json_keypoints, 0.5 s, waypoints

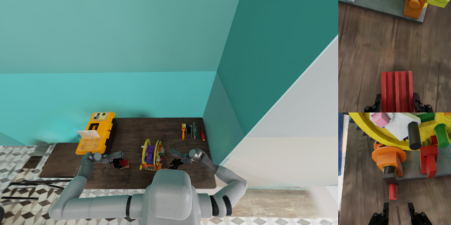R 297 -3 63, -9 73 -68, 95 -14 -27, 30. L 321 423 59, 10 -50 -86, -98 -18 -1, 51. Camera -48 -1 1192, 64 1 -77, 0 -100 -1
{"right": {"points": [307.3, -90.1, 145.0, 272.6, 0.5, 69.9, 320.4, -6.3, 56.4]}, "left": {"points": [309.6, 483.0, 162.5, 286.4, 417.2, 58.7, 356.1, 429.8, 59.2]}}

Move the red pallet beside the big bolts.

{"right": {"points": [307.4, -89.8, 144.9, 272.5, 0.6, 69.9, 320.4, -6.1, 56.3]}, "left": {"points": [309.8, 482.7, 162.4, 279.4, 415.6, 58.6, 363.5, 430.8, 59.2]}}
